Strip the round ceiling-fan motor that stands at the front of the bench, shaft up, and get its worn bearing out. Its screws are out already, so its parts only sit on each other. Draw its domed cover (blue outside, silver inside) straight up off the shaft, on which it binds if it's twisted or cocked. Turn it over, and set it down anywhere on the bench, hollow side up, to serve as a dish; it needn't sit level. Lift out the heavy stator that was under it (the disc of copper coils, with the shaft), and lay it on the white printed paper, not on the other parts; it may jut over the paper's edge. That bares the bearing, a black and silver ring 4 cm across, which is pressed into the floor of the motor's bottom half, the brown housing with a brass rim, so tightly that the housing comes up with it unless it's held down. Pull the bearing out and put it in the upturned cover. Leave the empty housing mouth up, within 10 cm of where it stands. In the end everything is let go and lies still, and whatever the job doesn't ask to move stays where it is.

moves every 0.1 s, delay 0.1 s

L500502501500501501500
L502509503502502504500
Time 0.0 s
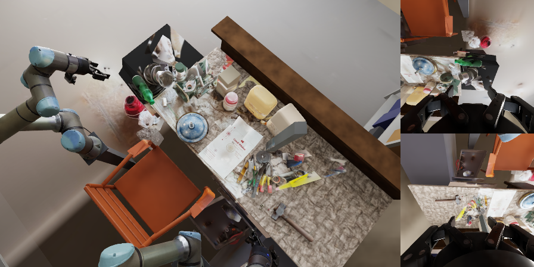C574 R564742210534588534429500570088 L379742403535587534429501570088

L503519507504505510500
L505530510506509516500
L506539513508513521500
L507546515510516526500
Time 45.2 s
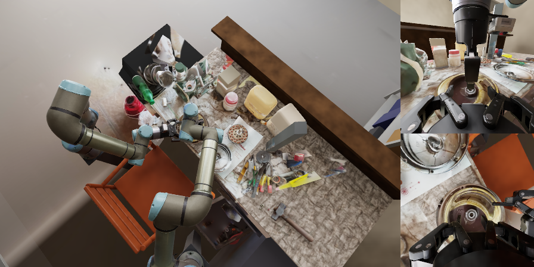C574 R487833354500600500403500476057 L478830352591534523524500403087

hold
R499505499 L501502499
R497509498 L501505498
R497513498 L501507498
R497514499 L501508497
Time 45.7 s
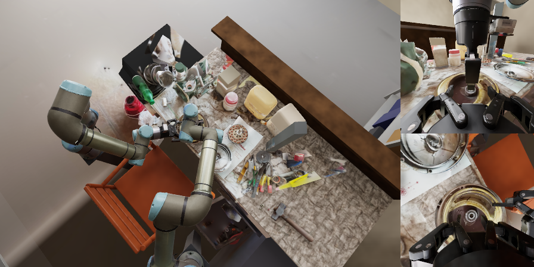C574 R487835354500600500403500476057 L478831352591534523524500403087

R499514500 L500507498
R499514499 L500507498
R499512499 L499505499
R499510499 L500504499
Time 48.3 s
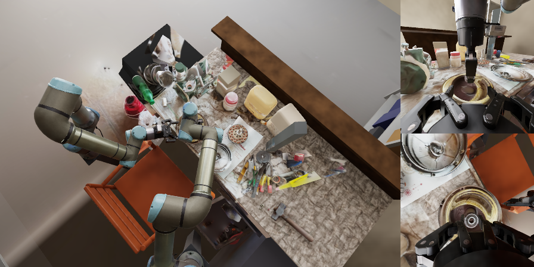C574 R486826354500600500403500476040 L466821349591535523524500403087

R499467501 L471471492
R499472500 L478477494
R499483500 L490488497
R499491500 L496495498
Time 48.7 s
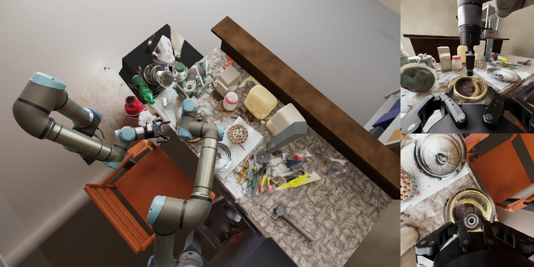C574 R487817354500600500403500476040 L458813347591534523524500403087

R499496500
R499496500
R499496500
R499496500
R500498500
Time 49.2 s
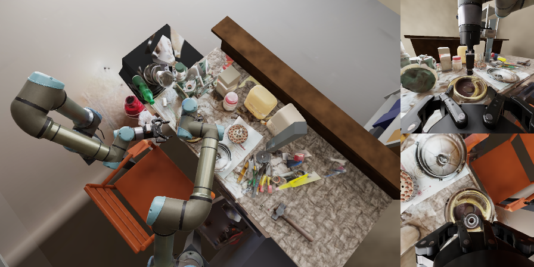C574 R486817354500600500403500476040 L458813347591534523524500403087

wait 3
R504501499
R515503495502501501490
R530507487504501502490
R544510478506502502490
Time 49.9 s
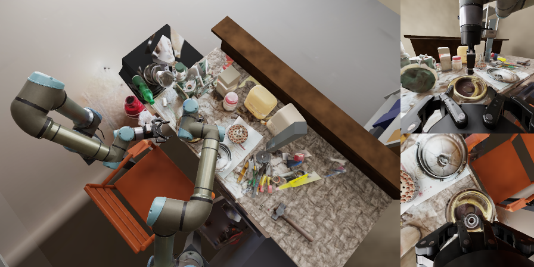C574 R491818352499600502403499477040 L458813347591534523524500403087

R551513469507503502490
R555515461508504502490
R554516453508504503490
R549516449508503502490
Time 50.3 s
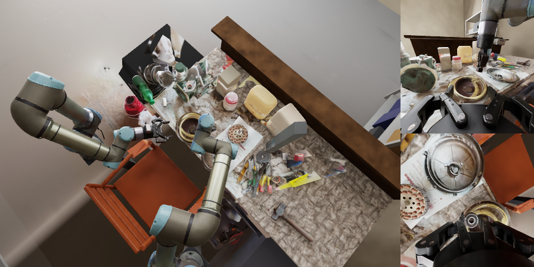C574 R509823338497599511402499481040 L458813347591534523524500403087

R541514448508503501490
R532512453508502500490
R523509461506502500490
R514506475504501500490
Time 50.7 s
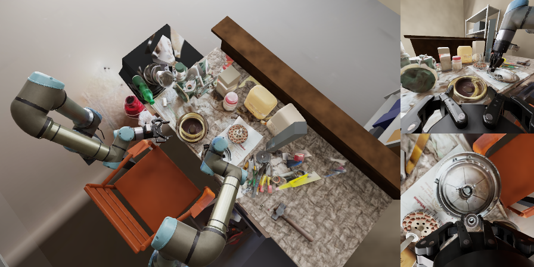C574 R522828321496598521401500484040 L458813347591534523524500403087

R506502489
R502501498
hold
hold
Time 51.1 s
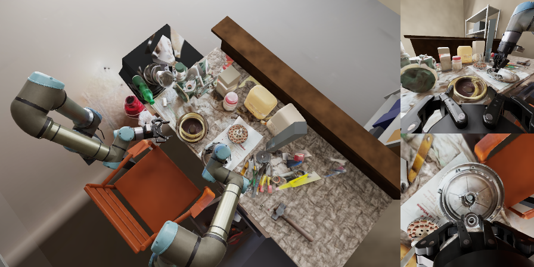C574 R523828318497597522401500485040 L458813347591534523524500403087

hold
R506502499500507500490
R511504498500514500490
R514508497499520500490
R513510497499520500490
R511513497499519500490
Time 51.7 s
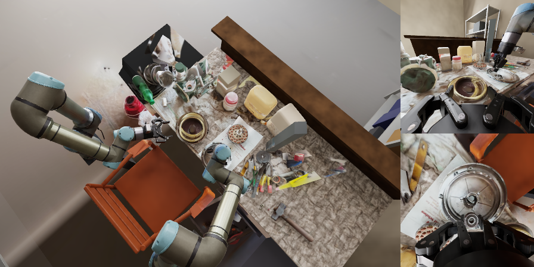C574 R527830317501597522400500505040 L458813347591534523524500403087

R509514497500519500490
R506514498500519500490
R503512499500520500490
R501510500500519500490
